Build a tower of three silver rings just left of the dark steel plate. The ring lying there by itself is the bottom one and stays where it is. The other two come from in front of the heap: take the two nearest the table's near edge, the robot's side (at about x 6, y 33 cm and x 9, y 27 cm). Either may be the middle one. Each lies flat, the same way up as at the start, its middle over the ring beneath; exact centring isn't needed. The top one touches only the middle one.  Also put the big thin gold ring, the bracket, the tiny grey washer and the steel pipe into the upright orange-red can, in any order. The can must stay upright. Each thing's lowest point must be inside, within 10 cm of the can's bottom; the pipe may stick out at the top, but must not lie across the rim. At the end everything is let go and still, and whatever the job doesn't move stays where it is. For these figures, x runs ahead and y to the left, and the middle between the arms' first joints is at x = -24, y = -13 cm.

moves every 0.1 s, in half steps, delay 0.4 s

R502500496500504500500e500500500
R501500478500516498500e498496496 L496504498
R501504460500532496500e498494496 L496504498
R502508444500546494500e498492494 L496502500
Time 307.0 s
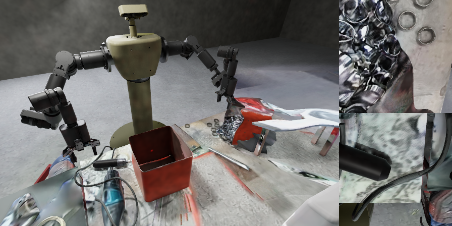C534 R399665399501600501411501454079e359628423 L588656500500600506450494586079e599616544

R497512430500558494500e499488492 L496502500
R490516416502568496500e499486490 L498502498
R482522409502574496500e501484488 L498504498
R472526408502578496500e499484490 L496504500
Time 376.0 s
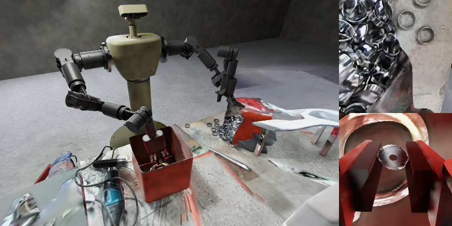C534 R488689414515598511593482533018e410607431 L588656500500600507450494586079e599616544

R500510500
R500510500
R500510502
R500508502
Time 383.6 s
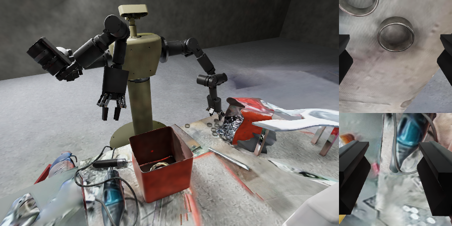C534 R438610403481589460575540552037e395562419 L587693520526593526429500570062e597630557

L505512508
L500510502
L500514500
L500510500
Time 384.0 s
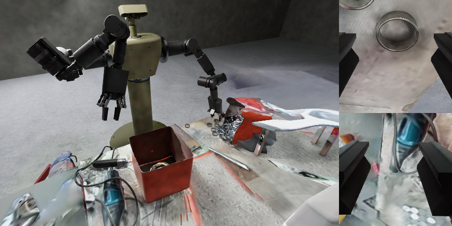C534 R438610403481589460575540552037e395562419 L589697523526593525429501571055e597632561

L500510500e488514503
L500514500e486516505
L498510500
L500504500
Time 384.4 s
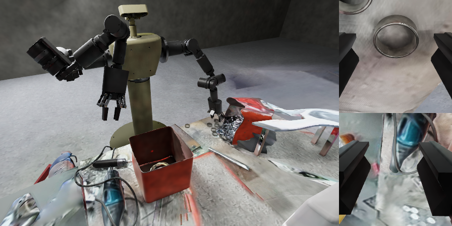C534 R438610403481589460575540552037e395562419 L589699523526593525429501571055e595634563

L500504500
L500504500500500500495
L500502500500500500495
L500500500500500500490
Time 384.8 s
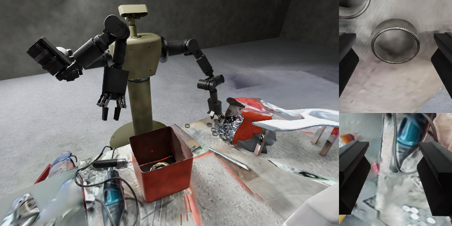C534 R438610403481589460575540552037e395562419 L589701523526593525429501571055e594636563

L500500500500500500490
L500500500500500500490
L500500500500500500490
L500500500500500500490
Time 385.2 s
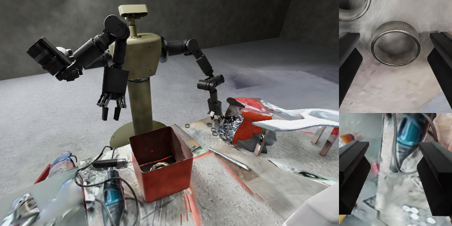C534 R438610403481589460575540552037e395562419 L589701523526593525429501571049e594636564

L500500500500500500490
L500500500500500500490
L500500500500500500490
L500500500500500500495
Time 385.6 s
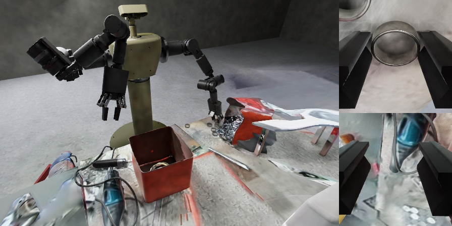C534 R438610403481589460575540552037e395562419 L589701523526593525429501571035e594636564

L500500500500500500495
L500488500500500500495
L500476500500500500505
L500472500
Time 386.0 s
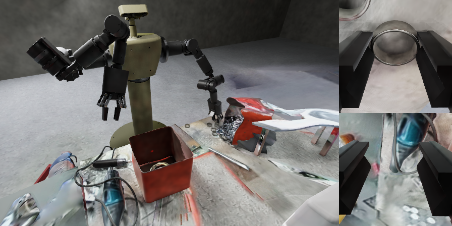C534 R438610403481589460575540552037e395562419 L589701523526593525429501571033e594636563

L500472498e497498490
L500484498e495502492
hold
hold
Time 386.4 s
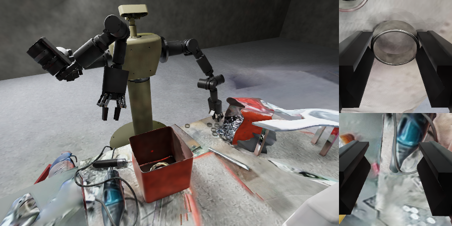C534 R438610403481589460575540552037e395562419 L589699524526593526429501571033e594635563

hold
L494500494498496500500e494504496
L477504482494484500500e477518486
L456508467490470499500e454534471
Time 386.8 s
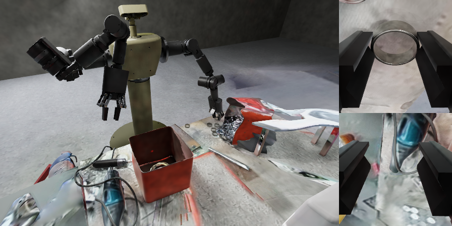C534 R438610403481589460575540552037e395562419 L589696523526593526429500570032e593636561

L435508458488458501500e431544459
L413508454488450503500e410548450
L397504457492442503500e394546443
L381500462496438506500e382538442
L376494470501438508500e378528446
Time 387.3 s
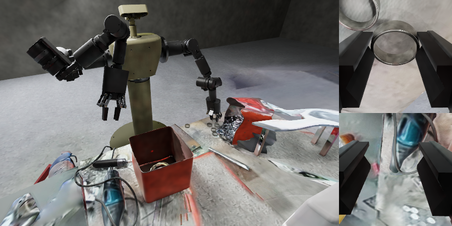C534 R438610403481589460575540552037e395562419 L582696518522595524418505557032e586640557

L376488480505442508500e379518452
L385482490509448507500e389508459
L400480497510456505500e406500468
L424482501510468505500e428496477
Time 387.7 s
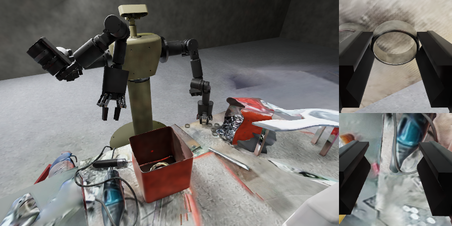C534 R438610403481589460575540552037e395562419 L560697509508596526401505514032e564649545

L454488503506482504500e457496489
L482496499e484498497
hold
hold
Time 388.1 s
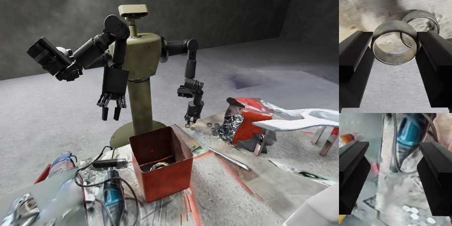C534 R438610403481589460575540552037e395562419 L537693507493594533403501477032e543651537

hold
hold
L500504500
L500508500
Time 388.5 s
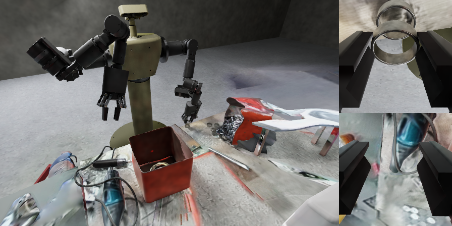C534 R438610403481589460575540552037e395562419 L533693508490593534404501471032e539650536

L500510498
L500510498e536500506
L500508500e544500505
L502506502
L500506500
L498506498
L498506500e538496501
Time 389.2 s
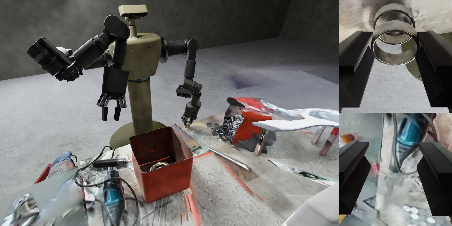C534 R438610403481589460575540552037e395562419 L533695508490593535404501471032e542651537

Le548494503
L502502500
L502504500
L500504500
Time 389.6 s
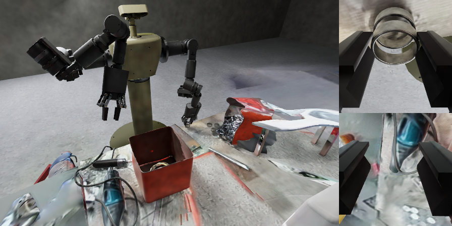C534 R438610403481589460575540552037e395562419 L533696508490593534404501471032e545650537

L500504500e536492502
L500504500e544490501
L504504502
L500506500
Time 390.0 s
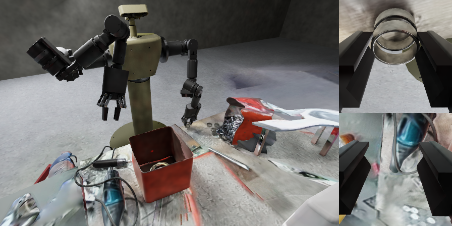C534 R438610403481589460575540552037e395562419 L533697508490593534404501471032e551650538

L500506500
Le526492498
Le530488498
L502502500
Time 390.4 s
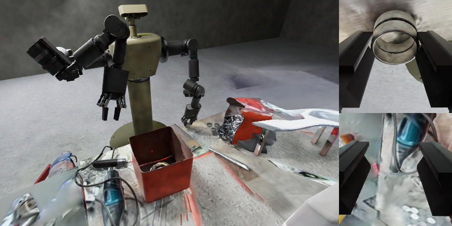C534 R438610403481589460575540552037e395562419 L533698508490593534404501471032e556648538

hold
hold
hold
hold
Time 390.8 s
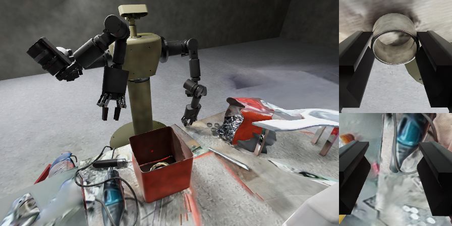C534 R438610403481589460575540552037e395562419 L533698507490594534404500471032e559647538

L500500500500500500524
L500500500500500500524
L500500500500500500518
hold
hold
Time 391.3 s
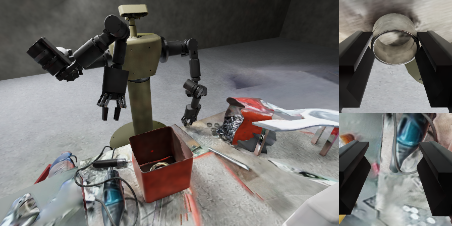C534 R438610403481589460575540552037e395562419 L533698507490593534404500471034e560647538

hold
hold
L500488500
L500476500
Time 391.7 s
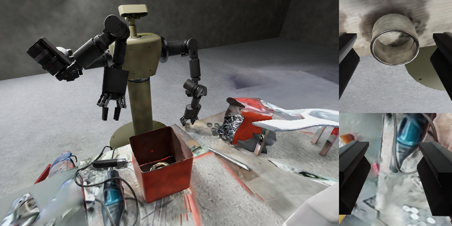C534 R438610403481589460575540552037e395562419 L533698507490593534404500471054e560647538

L500480500
L500480500e521486491
L500476500e527482488
L502484500
L500496500
hold
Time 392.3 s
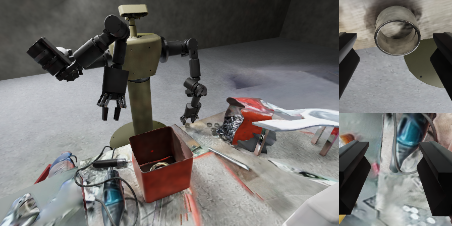C534 R438610403481589460575540552037e395562419 L533695508491593535404501471054e560646537

hold
L508500497e510496501
L526504492496496496500e536486504
L547506485493490492500e569470509
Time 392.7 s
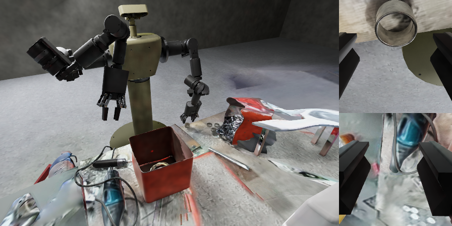C534 R438610403481589460575540552037e395562419 L533692507490593535404501471054e563644536

L569506483493486492500e595452514
L585502488493482490500e612434525
L596498496493476490500e617418534
L596490502493472492500e613408545
L597484510495470492500e602402551
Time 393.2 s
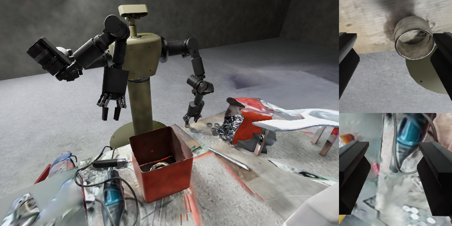C534 R438610403481589460575540552037e395562419 L540693505492595531406503466054e573639537

L585482512496468494500e584406555
L573480515496468496500e566416556
L553482512496476498500e545434545
L533488508498486500500e526460528
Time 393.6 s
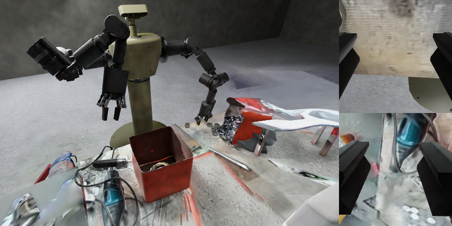C534 R438610403481589460575540552037e395562419 L560692505492597525414507449054e596622545

L512496503500494500500e509486511
hold
hold
hold
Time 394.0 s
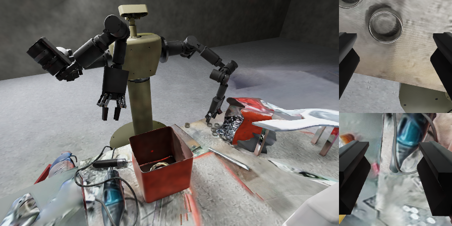C534 R438610403481589460575540552037e395562419 L574688507490597520427507432054e609606554

hold
L500510504498500502500
L501522508
L501528508498500502500e491542521
L501526508e488550523
L499522508498498504500
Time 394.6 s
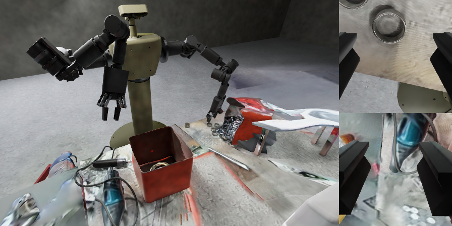C534 R438610403481589460575540552037e395562419 L574688508489597520428506431054e610605556

L498520506
L503522508e489530515
L503522508498500502500e487534517
L498518506
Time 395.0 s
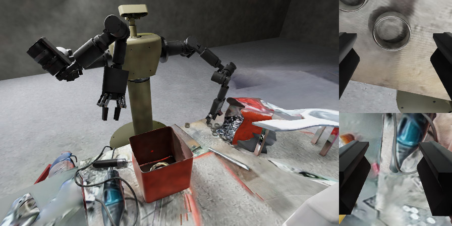C534 R438610403481589460575540552037e395562419 L574694509488597518428504431054e609612559

L498514502
L500514500
L500514500
L500514500e490520503
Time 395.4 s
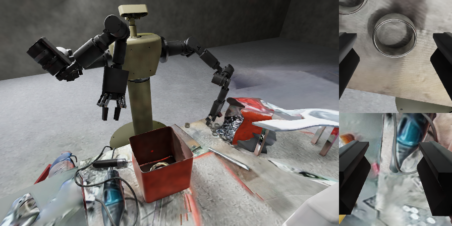C534 R438610403481589460575540552037e395562419 L574698511486597517428502431054e607616563

L500508500e490520503
L498504500
L500504500
L500502500500502500495
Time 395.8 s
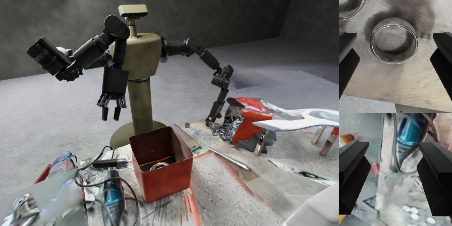C534 R438610403481589460575540552037e395562419 L574701511486598517428501431054e607618563

L500502500500500500495
L500500500500500500490
L500500500500500500490
L500500500500500500490
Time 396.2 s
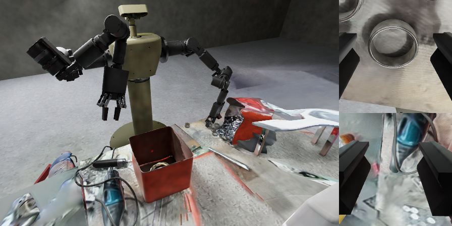C534 R438610403481589460575540552037e395562419 L574702511486598517427501431054e605620564

L500500500500500500490
L500500500500500500490
L500500500500500500490
L500500500500500500495
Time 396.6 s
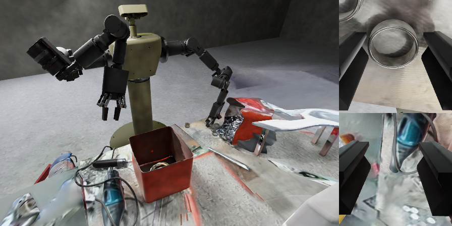C534 R438610403481589460575540552037e395562419 L574702511486598517427501431040e605620564

L500500500500500500495
L500488500500500500495
L500476500500500500505
L500472500
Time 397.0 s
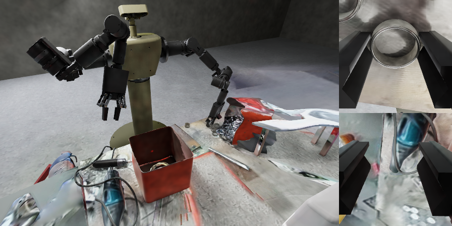C534 R438610403481589460575540552037e395562419 L574702511486598517427501431035e605620564

L502472500
L500484498
L500496498
hold
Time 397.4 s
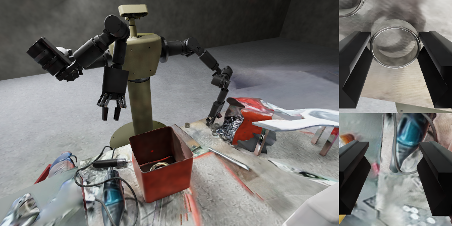C534 R438610403481589460575540552037e395562419 L574699511486597517428502431035e606619563

hold
L472500496500504502500e493506486
L405496488502512504500e473522450
L343488484502522504500e448534409
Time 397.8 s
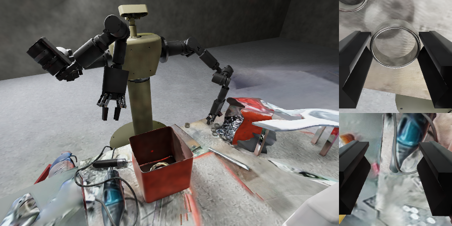C534 R438610403481589460575540552037e395562419 L574696511486597517428502431035e606618562

L321476486500530500500e431534390
L347470490498528498500e427522399
L400478497496520500500e447512433
L462490499496508500500e480502475
L494498498
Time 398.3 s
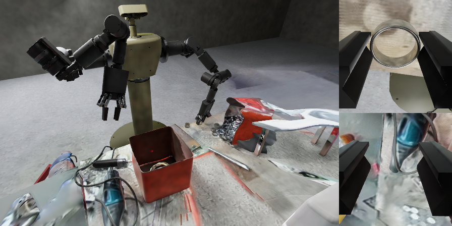C534 R438610403481589460575540552037e395562419 L551695509486597520421502439035e599622551

hold
hold
hold
L500508500
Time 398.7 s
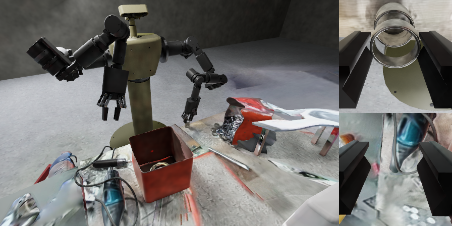C534 R438610403481589460575540552037e395562419 L533691508489597520414501448035e590625538

L498516502
L498518502e473540512
L500514500e467548512
L496512502
L498510502
L500508500e470532508
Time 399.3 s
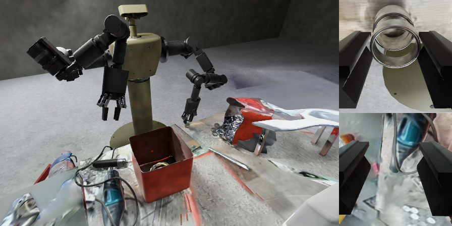C534 R438610403481589460575540552037e395562419 L533693508489598519414501449035e590627539

L500504500e462540509
L496504500
L500502500502500500521
L500500500500500500521e490506499
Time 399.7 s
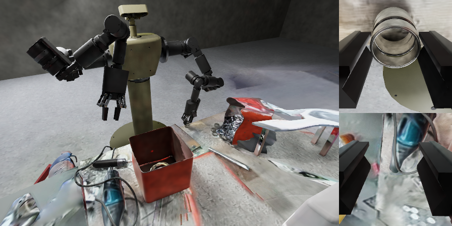C534 R438610403481589460575540552037e395562419 L533695508489598519414501449035e586633541

L498500500500500500516e492508503
hold
hold
hold
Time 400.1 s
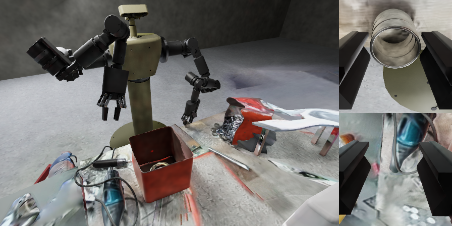C534 R438610403481589460575540552037e395562419 L533696508489597520414501448045e582637542

hold
L500488500
L500476500
L502474500e482508493
L500472500e477512491
L500484500
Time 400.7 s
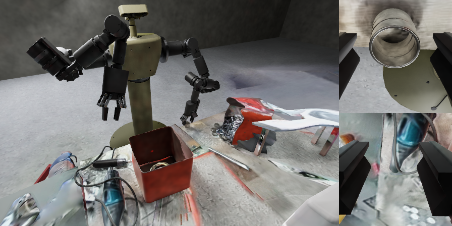C534 R438610403481589460575540552037e395562419 L533696508489597520414501448054e580638542

hold
hold
hold
L505502484498496496500e500496494
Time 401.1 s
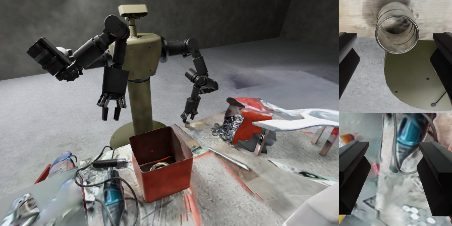C534 R438610403481589460575540552037e395562419 L533691508489597520414501448054e578639541

L520506437489486491500e499488480
L544506381477478482500e496478466
L570498341468472474500e493468454
L590484322464468470500e491462449
L602470321464470468500e489458449
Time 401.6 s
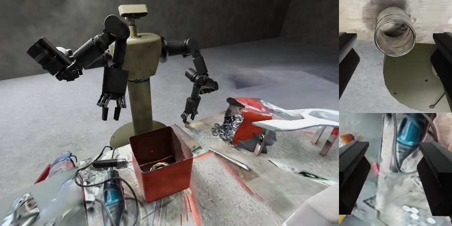C534 R438610403481589460575540552037e395562419 L534690504491598518416502446054e578638539

L600456343466478468500e489460453
L584452380472484474500e492466464
L553464428483490483500e495480478
L518486473493496492500e497492492
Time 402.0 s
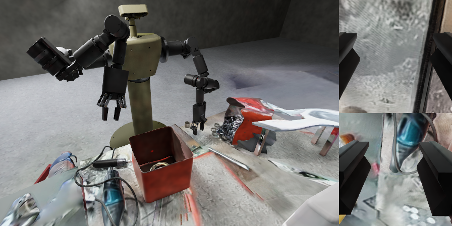C534 R438610403481589460575540552037e395562419 L551689470509599494430502429054e576631530

L504498494
hold
hold
hold
